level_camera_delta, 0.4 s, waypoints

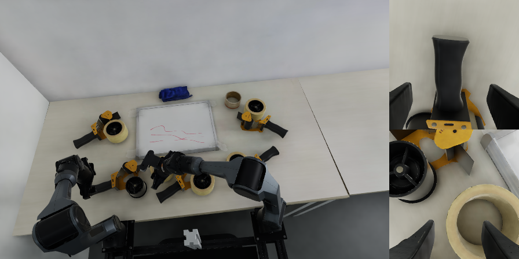R -173 901 314, -44 88 17, 37 1 93, 47. L -434 894 265, 0 100 0, -29 0 96, 73. Camera 1001, -2 87 50, 100 2 0

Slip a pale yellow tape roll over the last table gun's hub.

R493544494500498500499 L497577499500501500501
